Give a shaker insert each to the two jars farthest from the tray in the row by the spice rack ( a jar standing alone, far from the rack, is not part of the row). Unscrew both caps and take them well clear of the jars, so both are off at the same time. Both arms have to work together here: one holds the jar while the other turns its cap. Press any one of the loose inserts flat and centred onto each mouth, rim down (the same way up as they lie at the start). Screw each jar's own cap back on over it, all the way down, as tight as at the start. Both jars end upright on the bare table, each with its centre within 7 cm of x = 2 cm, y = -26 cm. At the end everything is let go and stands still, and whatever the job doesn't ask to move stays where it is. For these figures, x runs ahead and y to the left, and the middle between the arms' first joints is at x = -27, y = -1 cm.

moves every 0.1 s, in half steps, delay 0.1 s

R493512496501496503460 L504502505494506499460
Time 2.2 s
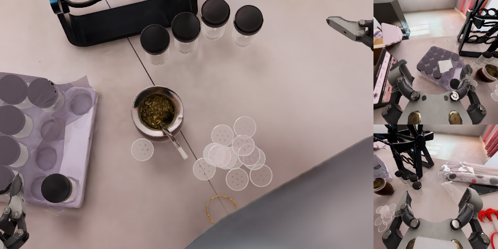C581 R558694330430527566568497573121e615677211 L430689259464526590593501537121e486667130

R486524493503490504460 L510502507489510499460
R473552486503482508460 L517498516479522500460
R463570480505474512475 L525502522469532499474
R455590474504470514487e537500554 L524496526466536500486
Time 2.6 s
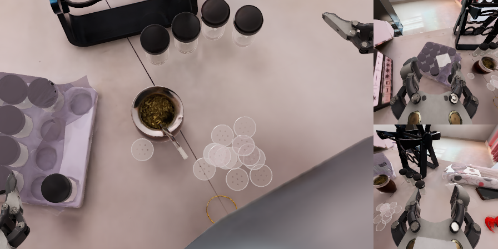C581 R552702327421521557558497582068e617678216 L435692261478542588597503522069e477669133

R450594474505468516500e548498573 L525494529464538499495
R449602473503466511500 L526494532463540501500
R448598479503470511500 L523494533462540503500
R451578495503480508500e499514583 L524498531465538502500
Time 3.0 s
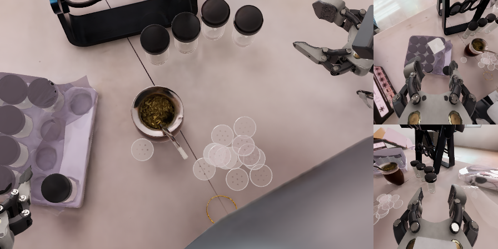C581 R542720322408509538538498592065e621680228 L442693265504566575600503493065e456672144

R453568503500488504500e495510574 L523496530468534501500
R466546505499494502500 L515498524478524500500
R477530506 L506496519487516500500e427468541
R488510505 L503500508493508501500e448468513
